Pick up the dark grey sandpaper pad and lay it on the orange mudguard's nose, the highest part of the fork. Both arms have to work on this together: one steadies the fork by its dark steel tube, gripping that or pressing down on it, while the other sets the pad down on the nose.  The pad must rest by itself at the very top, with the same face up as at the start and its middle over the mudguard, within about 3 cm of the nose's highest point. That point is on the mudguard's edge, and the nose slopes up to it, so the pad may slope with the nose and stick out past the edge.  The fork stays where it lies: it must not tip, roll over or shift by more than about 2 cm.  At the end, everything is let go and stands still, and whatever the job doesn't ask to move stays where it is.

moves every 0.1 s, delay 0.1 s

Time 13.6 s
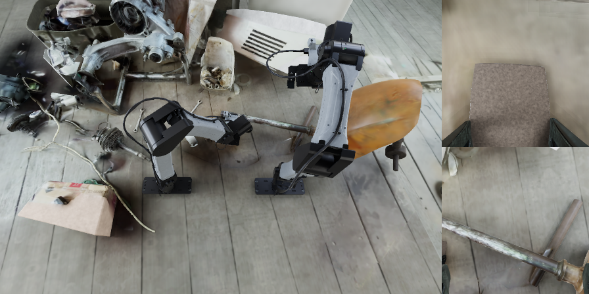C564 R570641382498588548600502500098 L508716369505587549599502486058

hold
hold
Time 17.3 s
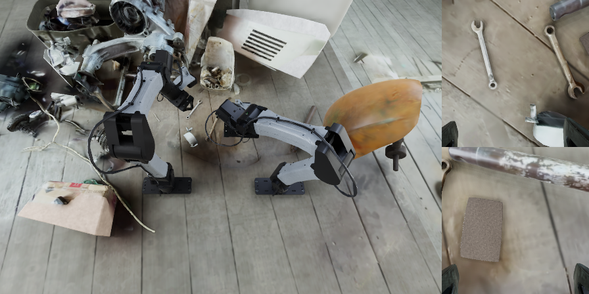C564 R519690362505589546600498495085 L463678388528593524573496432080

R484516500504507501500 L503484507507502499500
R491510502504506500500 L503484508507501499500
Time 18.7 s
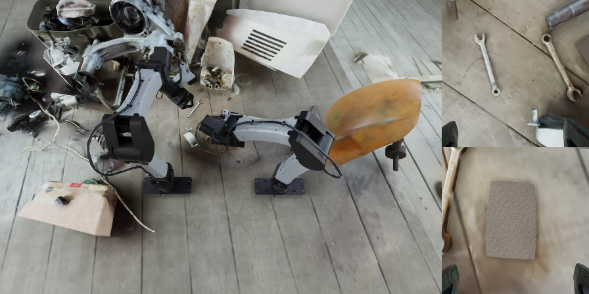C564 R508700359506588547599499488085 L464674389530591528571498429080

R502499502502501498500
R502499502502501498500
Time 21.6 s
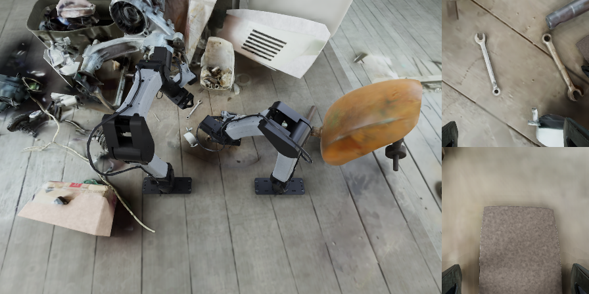C564 R508716370510586550599498483080 L464674389530591528571499429080

R502505498498499500492
R502504498498499500492
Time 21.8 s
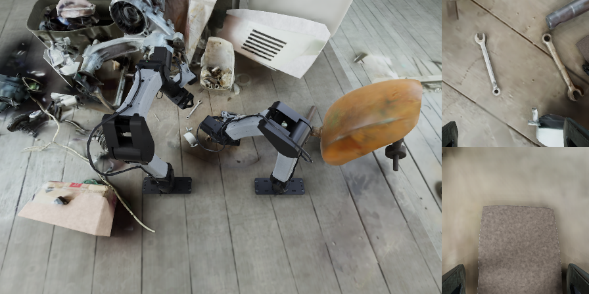C564 R508716370510586550599499483074 L464674389530591528571499429080

R502504497498499499492
R504504497498499499492
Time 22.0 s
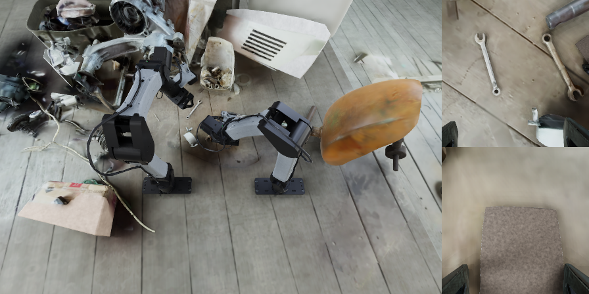C564 R507716370508586550599500484068 L464674389530591528571499429080

R504503497498500498492
R505503496498500498492
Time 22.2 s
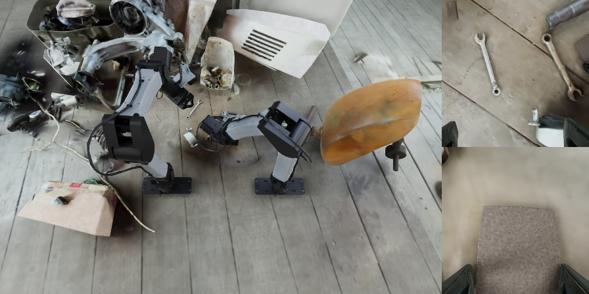C564 R507716370508586551599500484062 L464674389530591528571499429080

R504503496498500498492
R504503496498500499492
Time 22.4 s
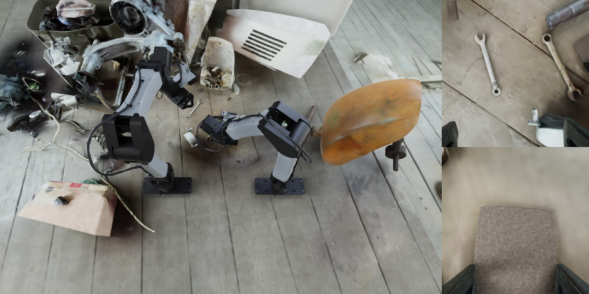C564 R507716370508586551599500484059 L464674389530591528571499429080

R504503496498500499495
R504503496498500499495
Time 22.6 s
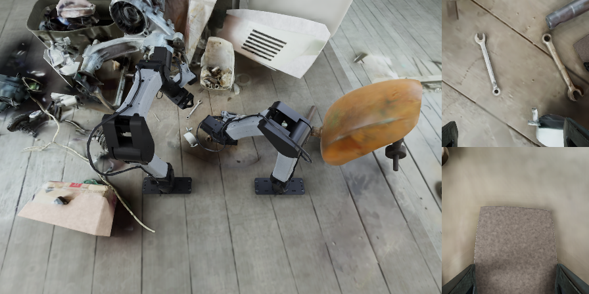C564 R507716371508586551599500484058 L464674389530591528571499429080

R504503496498500499506
R503495495
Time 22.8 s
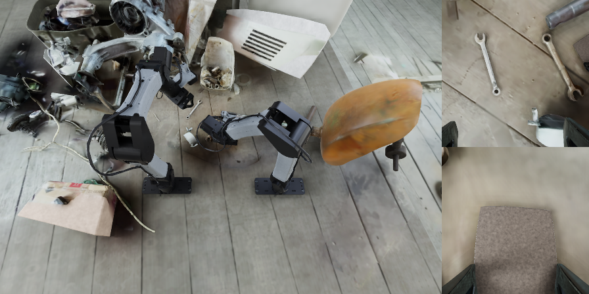C564 R507716371508586551599500484058 L464674389530591528571499429080

R503487494
R503473492498501498500
R501459492
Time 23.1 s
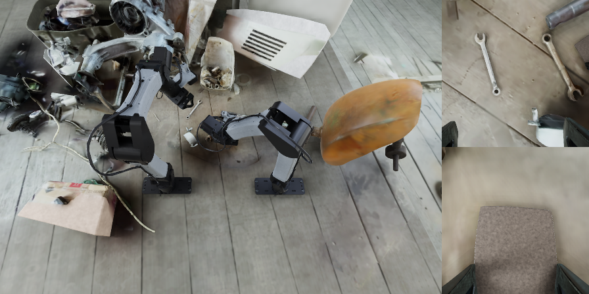C564 R508716369510587549599498484058 L464674389530591528571499429080

R501446498503502500500
R501440503506503502500
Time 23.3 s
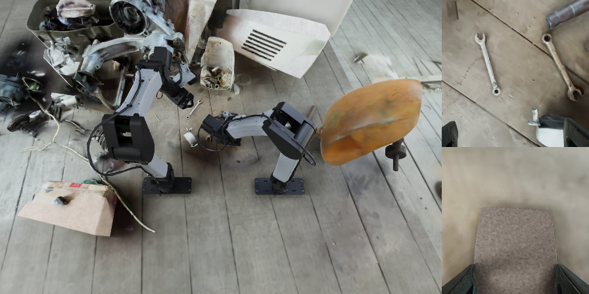C564 R511713367514588545598493484058 L464674389530591528571499429080

R508441504508504501500
R515444506509504499500
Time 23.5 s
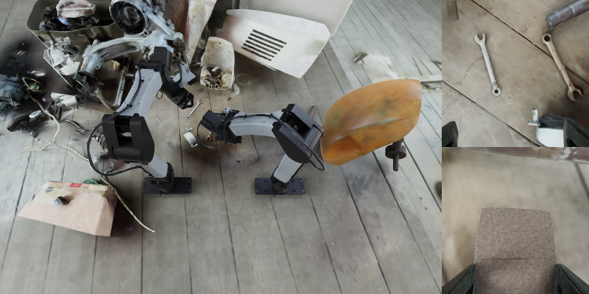C564 R511705367514588546598493484058 L464674389530591528571499429080

R520445509510505497500
R522444511511505497500
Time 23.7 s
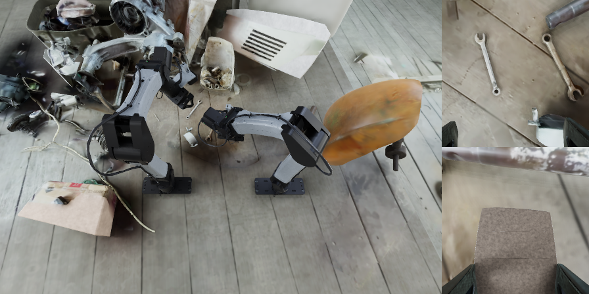C564 R514699366516587546598492483058 L464674389530591528571499429080

R524443513512505497500
R525444513513505497500
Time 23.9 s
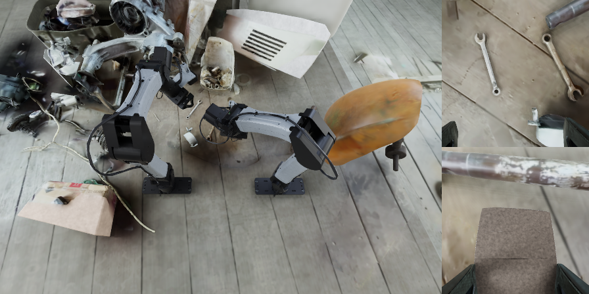C564 R518694367519586548598490480058 L464674389530591528571499429080

R526444513513504496500
R527444514513504495500
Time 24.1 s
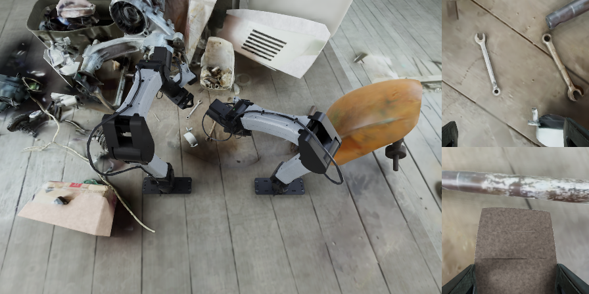C564 R522688368522584550597488478058 L464674389530591528571499429080

R528444514513504495500
R529444514513504495500
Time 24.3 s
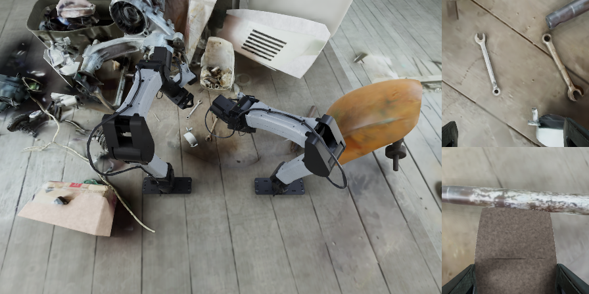C564 R526682369525582551596486475058 L464674389530591528571499429080

R530445513513503495500 L500500500500500500496
R530444513514503495500
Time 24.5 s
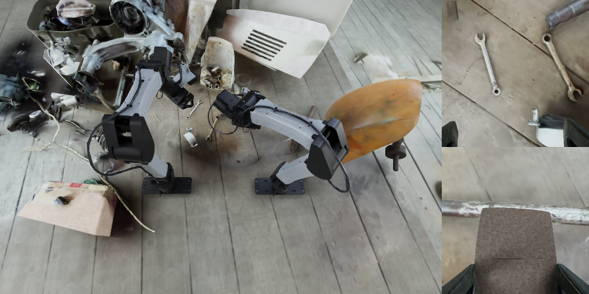C564 R531676370529580553595484473058 L464674389530591528571499429080

R530444512514503495500
R531444512514503495500
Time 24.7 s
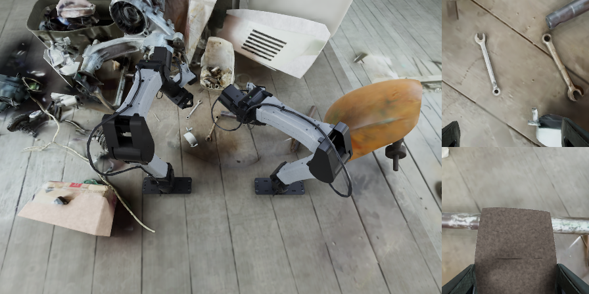C564 R535671371532578554594482471058 L464674389530591528571499429077

R532445512514503494500
R533445511514504494500
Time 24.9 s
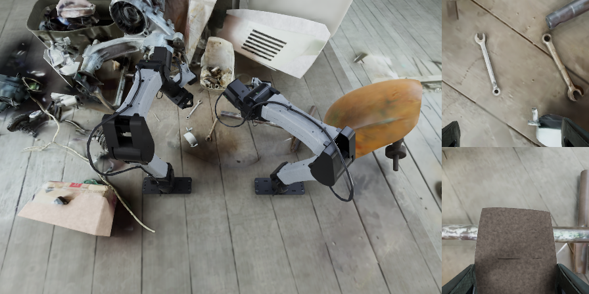C564 R540665372535575556593480468058 L464674389530591528571499429077

R532445510513504494500
R533444509513504494500
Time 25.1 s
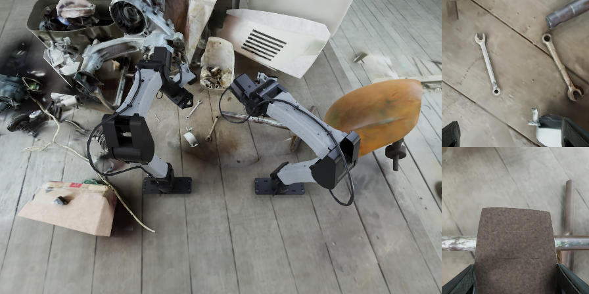C564 R545660373539572557591478466058 L464674389530591528571499429077

R534445506513504494500 L509501499500505501500
R535445504513504494500 L519501499501510502500
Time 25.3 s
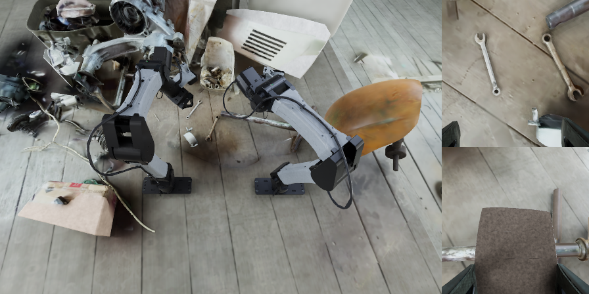C564 R550655375542570558590476463058 L464674389530591528570499429077

R535446502513505494500 L531502499502517504500
R535446502513505495500 L536504499502521506500
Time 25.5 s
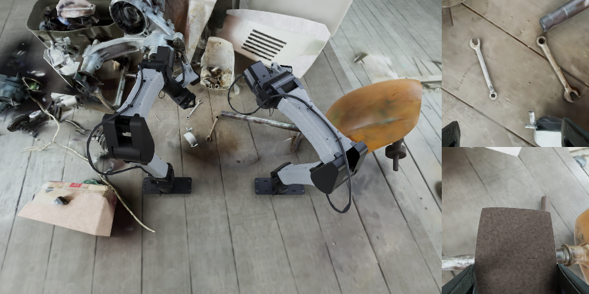C564 R555650375546568558588474461058 L468674389531591528566500425077

R536447500512506495500 L538507500501522507500
R537447498512506495500 L537510501500523508500
